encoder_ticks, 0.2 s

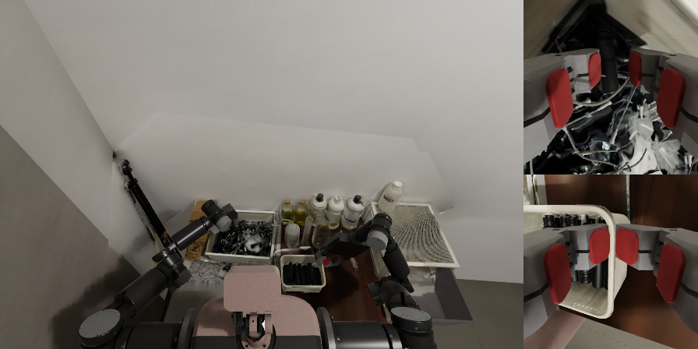R joints -55 75 -115 119 56 -120 -122, 375 -274 85, 5 37 -93, -2 -93 -37, 8. L joints -147 -110 144 -35 -22 70 -80, 625 169 19, 36 -8 -93, 44 -86 25, 38. Camera -126 -27 1223, 69 2 -73, 0 -100 -2
1419,2901,734,3403,2683,684,655,8,372,793,3681,1649,1798,2839,1142,38

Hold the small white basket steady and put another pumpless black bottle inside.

1419,2901,734,3403,2683,684,655,7,373,790,3682,1652,1799,2836,1141,38
